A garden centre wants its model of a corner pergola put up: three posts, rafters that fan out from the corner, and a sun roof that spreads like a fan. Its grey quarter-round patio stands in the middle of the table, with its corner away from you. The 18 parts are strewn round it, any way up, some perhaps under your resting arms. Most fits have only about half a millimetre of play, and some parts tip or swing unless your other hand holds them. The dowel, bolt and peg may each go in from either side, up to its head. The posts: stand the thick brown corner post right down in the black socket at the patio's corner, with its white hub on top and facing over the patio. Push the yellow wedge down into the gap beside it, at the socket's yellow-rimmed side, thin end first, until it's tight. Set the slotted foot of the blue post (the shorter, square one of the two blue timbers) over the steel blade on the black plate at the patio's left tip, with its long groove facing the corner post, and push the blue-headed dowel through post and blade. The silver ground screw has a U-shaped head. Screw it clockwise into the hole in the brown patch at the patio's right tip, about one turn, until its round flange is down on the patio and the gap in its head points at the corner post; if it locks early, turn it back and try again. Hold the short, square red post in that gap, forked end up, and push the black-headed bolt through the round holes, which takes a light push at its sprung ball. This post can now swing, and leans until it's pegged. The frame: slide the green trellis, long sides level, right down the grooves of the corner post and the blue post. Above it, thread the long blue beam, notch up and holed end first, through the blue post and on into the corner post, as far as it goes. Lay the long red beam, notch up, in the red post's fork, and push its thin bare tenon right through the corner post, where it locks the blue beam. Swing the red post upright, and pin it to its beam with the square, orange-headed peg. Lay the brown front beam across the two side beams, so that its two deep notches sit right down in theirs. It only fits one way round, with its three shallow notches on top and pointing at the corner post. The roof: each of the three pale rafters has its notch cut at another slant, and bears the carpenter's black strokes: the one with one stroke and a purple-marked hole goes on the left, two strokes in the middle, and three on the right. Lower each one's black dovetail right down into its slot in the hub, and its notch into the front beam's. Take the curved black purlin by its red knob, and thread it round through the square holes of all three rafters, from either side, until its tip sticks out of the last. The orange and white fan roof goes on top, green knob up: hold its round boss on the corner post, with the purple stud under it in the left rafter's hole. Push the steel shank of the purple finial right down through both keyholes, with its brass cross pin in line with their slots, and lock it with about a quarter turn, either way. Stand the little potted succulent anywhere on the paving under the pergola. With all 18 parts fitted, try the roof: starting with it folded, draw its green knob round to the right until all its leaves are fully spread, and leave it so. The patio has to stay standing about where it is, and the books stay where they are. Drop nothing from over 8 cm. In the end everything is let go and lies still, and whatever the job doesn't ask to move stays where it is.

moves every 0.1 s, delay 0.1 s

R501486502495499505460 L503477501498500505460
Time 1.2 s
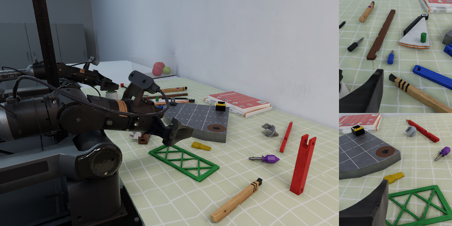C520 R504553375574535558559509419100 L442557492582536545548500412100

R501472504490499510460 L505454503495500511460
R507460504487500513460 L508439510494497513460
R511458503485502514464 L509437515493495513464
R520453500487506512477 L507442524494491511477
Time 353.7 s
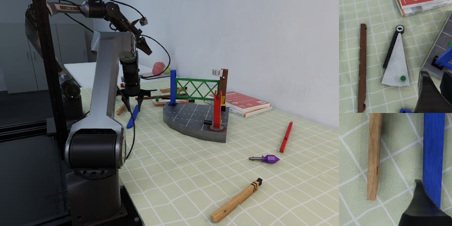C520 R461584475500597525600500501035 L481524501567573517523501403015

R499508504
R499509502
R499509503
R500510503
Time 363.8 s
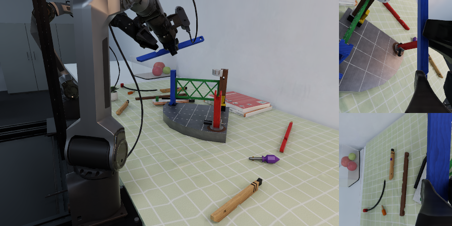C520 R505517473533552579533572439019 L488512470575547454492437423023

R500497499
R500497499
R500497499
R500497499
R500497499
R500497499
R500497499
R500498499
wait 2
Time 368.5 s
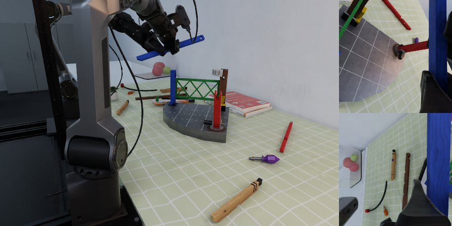C520 R505516473533551579532573440038 L496518464575548454493437423010

hold
hold
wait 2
R500491500 L490497512508500499491
R500482499 L481493523514500497491
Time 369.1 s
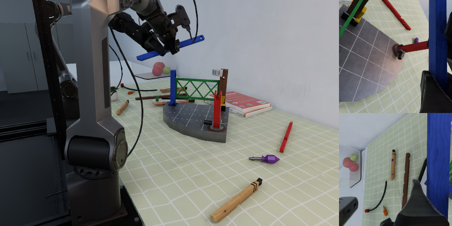C520 R505516472533551579532573439039 L496518464575548454493437423010

R500483499 L481494522514500497491
R498493503500498499500 L478495523516500498491
R497501507499497499500 L473496526519500499491
R497503508499497499500 L476497521516501500491
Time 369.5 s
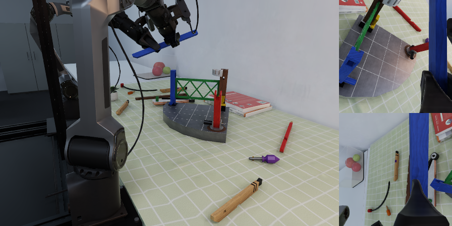C520 R505510473533551580534573440039 L490516471577551463492450414010

R496517512500495498500 L477499520516500500491
R495532515500493498500 L477499519515500501491
R493543518500491497500 L475499521517499501491
R495536514499493498500 L482501515512500501491
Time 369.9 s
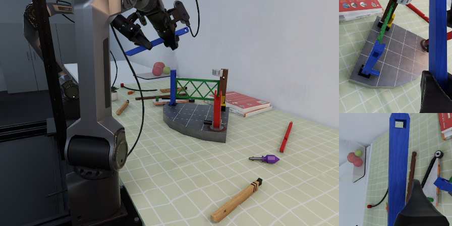C520 R503514476529550582539572443039 L482515478577557472492465407010

R497537510500494498500 L482503515512500502491
R498539509501494497500 L479506517513500504491
R498545510502494497500 L475507520515499505491
R499535507501496498500 L481505514512500504491
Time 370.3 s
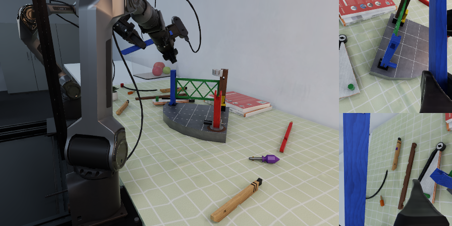C520 R500526479524549584545571446039 L475516483577561481494477403010

R500536504501496498500 L483511514511501505491
R500538501501496496500 L482518516511502507491
R500545501502495495500 L480523519512502509491
R501536500501497496500 L485517514509502507491
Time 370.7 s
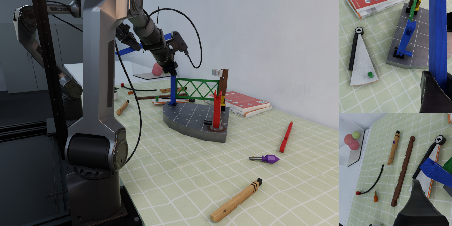C520 R499537480520547586550570450039 L470520488573567488494489401010

R503536496502498496500 L487522512508504508491
R504538493502499496500 L487529513507506510491
R505543491503499495500 L486536515507508512491
R504534493501500496500 L490529512504506510491
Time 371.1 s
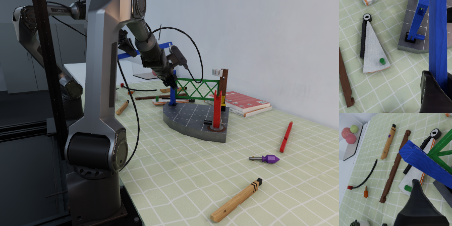C520 R499549479519544588555569453039 L465526491567574492490498400010

R504519495 L491529509503507509491
R504508498 L492530507501507509491
R503504499 L492530507501508509491
R503505498 L493527507501507508491
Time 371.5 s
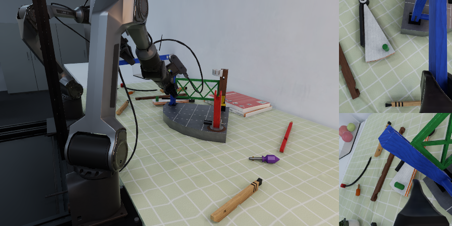C520 R499554477520543588557568453039 L462535494559580490483500401010

R503505498 L493523506501505507491
R502506498 L495518505501504506491
R502506498 L498515504501503505491
R503506498 L501513503501503504491
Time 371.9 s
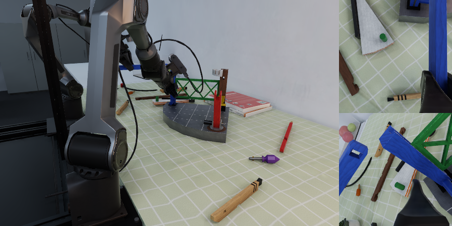C520 R499554478520543588557568454039 L460541495553584487477499403010

R502506498 L502513502501503504491
R502506498 L504513502501503503491
R503506498 L504513501501503503491
R502506498 L503511502501503503491
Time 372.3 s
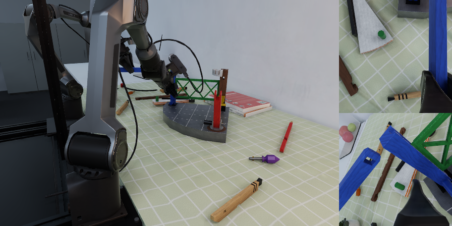C520 R499554478520543588557568454039 L461544495550585486475499403010

R502506498 L502509502500502502491
R503506498 L501507503
R502506498 L501505503
R502506498 L501504503
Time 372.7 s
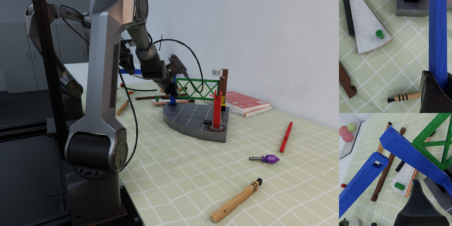C520 R499554478520543588557568454039 L461546495549586485473498404010

R503506498 L501504503
R502506498 L501504503
R502506498 L501504503
R503506498 L501503502
R502506498 L501502502
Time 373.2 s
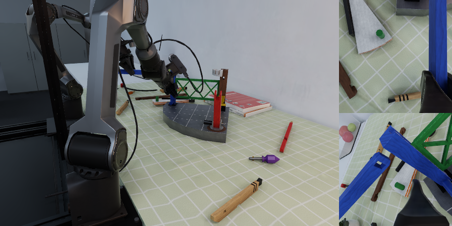C520 R499554478520543588557568454039 L461546495549586484473498404010

R502506498
R503506498
R502506498
R502506498
R503506498
R502506498
R502506498
R503506498
R502506498
R502506498
R503506498
R502506498
R502506498
R502506498
R502506498
R502506498
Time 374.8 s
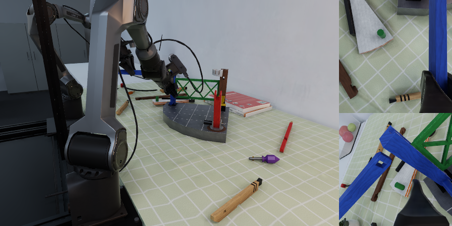C520 R499554478520543588557568454039 L461547495548586485473498404010

R502505498
R502504499
R502502499
hold
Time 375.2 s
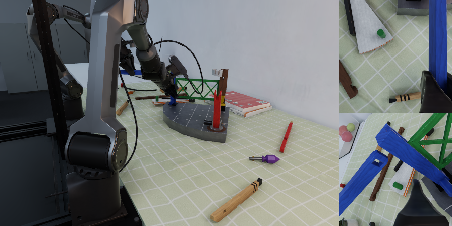C520 R499555477520543588557567453039 L461547495548586485473498404010

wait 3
L502501500
L504501500500500501491
L503501500
L502500501
L502498501
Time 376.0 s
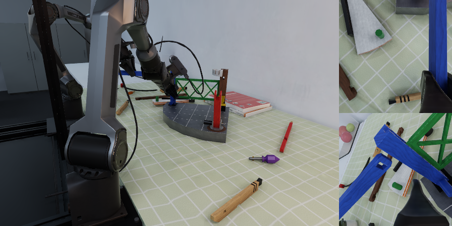C520 R500556477521543588557567453039 L462548495547587484472498404010

L502497501
L501497501
L501497502
L501497502
L501497502
L501497502
L501497502
L501497502
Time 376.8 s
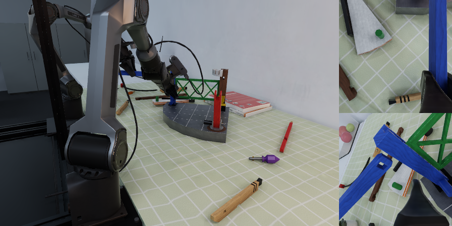C520 R500556477521543588557568453039 L462548495547587484472498404010

L501498501
hold
hold
hold
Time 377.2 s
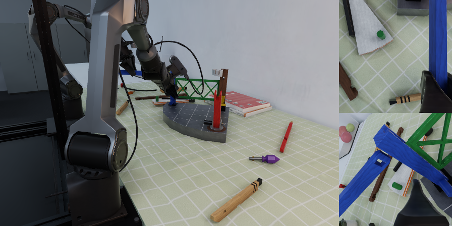C520 R500556477521543588557568453039 L462547495548587484472498404010

L501500500
L503500500
L504500499
L505500499
L505500499
L506499499
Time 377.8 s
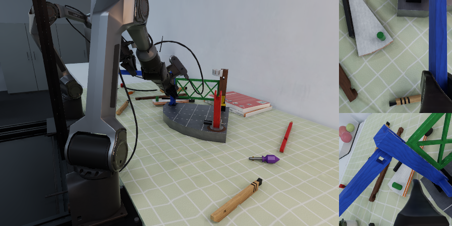C520 R500556477521543588557568453039 L463547495547587484473498404010

L506500498
L506500498
L505500499
L505500499
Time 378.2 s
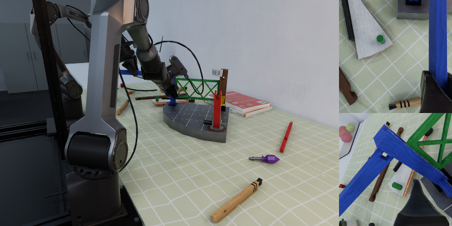C520 R500556477521543588557568453039 L465547494547587484473498404010

L504500499
L503500499
hold
hold
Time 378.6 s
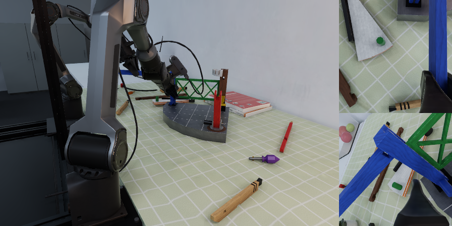C520 R500556477521543588557568453039 L466547494547587484473497404010

hold
L504499499
L508499498
L510499498
L511499498
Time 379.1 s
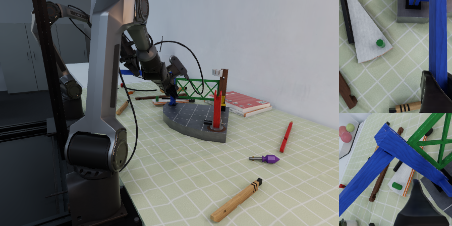C520 R500556477521543588557568453039 L467547494547587484473498404010

L510499498
L510499497
L508499498
L507499498
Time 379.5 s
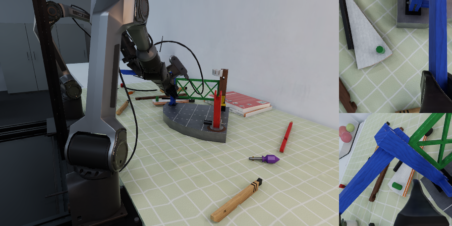C520 R500556477521543588557568453039 L471547493547587484472498404010

L508499498
L507499498
L505500499
L502499500
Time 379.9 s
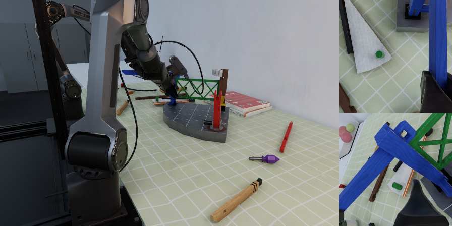C520 R500556477521543588557568453039 L473547492547587484473497404010

hold
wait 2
L507499498
L514499496
L519499495
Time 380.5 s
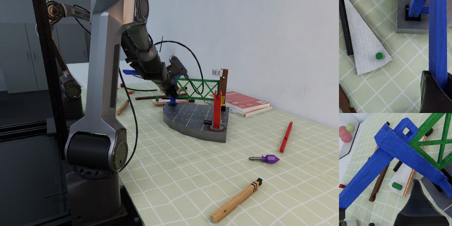C520 R500556477521543588557568453039 L473547492547587484472498404010

L520499495
L521499495
L521499495
L521499495
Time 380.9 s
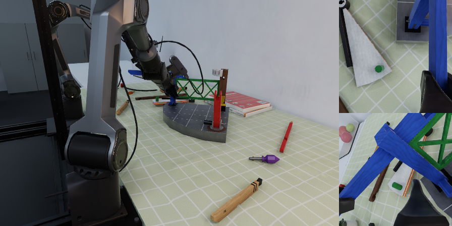C520 R500556477521543588557568453039 L481547490547587484472498404010

L520499495
L520499495
L520499494
L514499496
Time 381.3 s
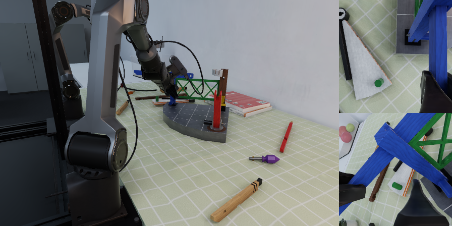C520 R500556477521543588557568453039 L487547488546587484472497404010

L513500497
L512500497
L512499497
L508499498
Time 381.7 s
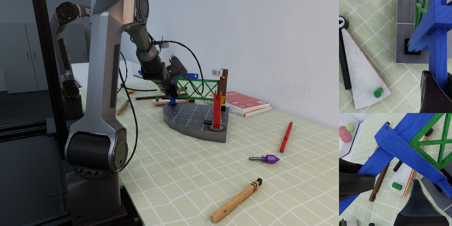C520 R500556477521543588557568453039 L492547487546587484473497404010

L507499499
L508499499
L509499498
L509499498500500499491
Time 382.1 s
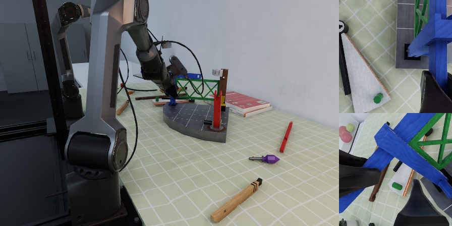C520 R500556477521543588557568453039 L494547486546587484473497404010

L508499498
L505499499
L503499499
hold
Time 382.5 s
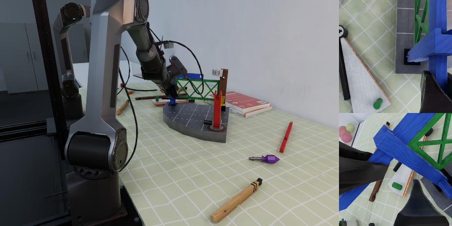C520 R500556477521543588557568453039 L496547486547587484473497404010

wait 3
R507499498503504505491 L501499501500500500521
R514497496505509510491 L500500500500501500521
R520496493507513514495 L500500500500501500515
R522496492507515515500
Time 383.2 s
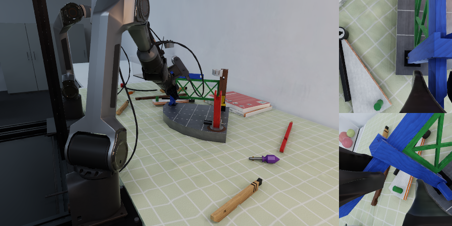C520 R502555476523542588550572452031 L497546486547587484473498404029

R523495491508515515500 L495495501
R522494491508515515500 L492489503
R523494490509516515500 L487481504
R523493489509516514500 L483474504
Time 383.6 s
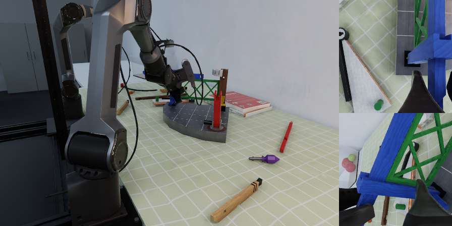C520 R510555473532540586528583451031 L497545486547587484472497404029

R521493489509514512500 L498472496500502495500
R519493490508513511500 L514474488499503491500
R516492491507511509500 L523477485499503489500
R516491491507511509500 L532486485498501489500
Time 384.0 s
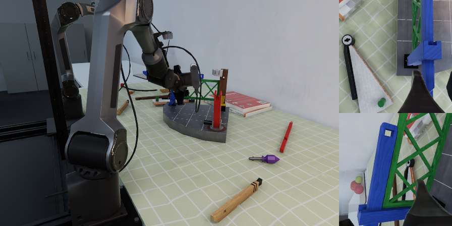C520 R518555470541538583508589455031 L498537485552584484471499404029

R516491490507510508500 L537496488497499491500
R514491491507509507500 L536504492496498494500
R510492493506507505500 L526505494496497496500
R512492492506508506500 L514502497497498498500
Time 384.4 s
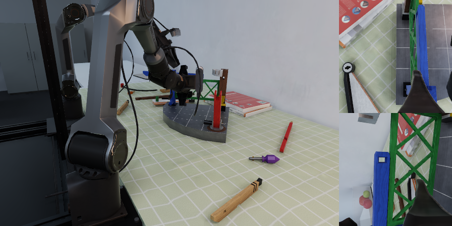C520 R523554467547538580495591460031 L509535482560578482471501404029

R514492490507510507500 L505500498
R514493489507510508500 L502499498
R510492492505507505500
R508492494505505504500
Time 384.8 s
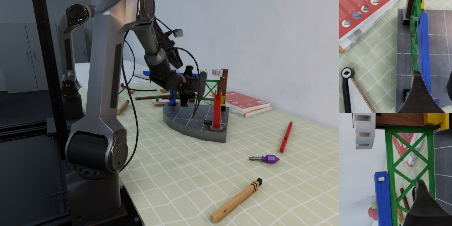C520 R528554464552537577484593466031 L511536482561577482472500404029

R507492494504505503500
R507493494504505503500
R507493493504505503500
R507493493504505503500
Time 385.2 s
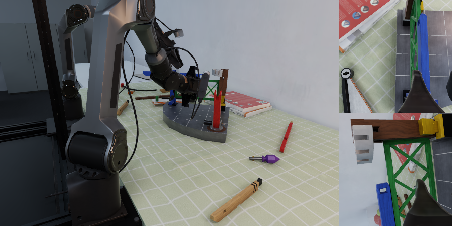C520 R530554462555537575479593470031 L511536481561577482472499404029

R507493494505506503500
R505493496504504502500
R503493497503502501500
R501494499
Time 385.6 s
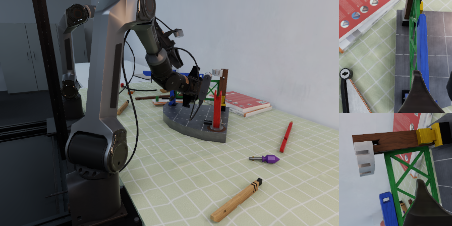C520 R533554460558536573474593474031 L511535481561577482472499404029

R500493499
R499493500
R499493500
R499493500
R499493500
R499493500
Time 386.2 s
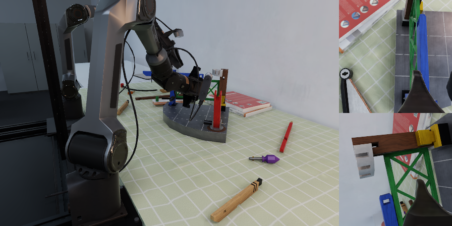C520 R533554460558536573473593475031 L511535481561577482472499404029

R499495500
R500497500
hold
hold
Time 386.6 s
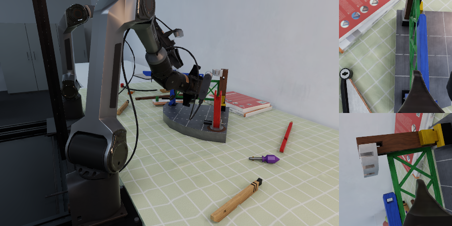C520 R533553460558536573474593476031 L511535481561577482472499404029

L506508499500500500494
L510514497500500500494
L513517497
L511516497
L509513498
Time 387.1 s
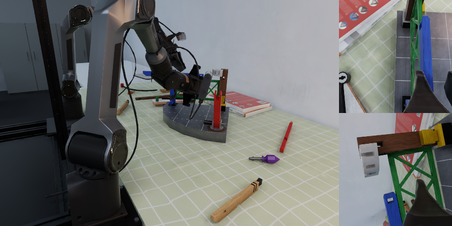C520 R533552460558535573474593476031 L515539480561577482473499404024

L507511498
L505509498
L503506499
L503506499
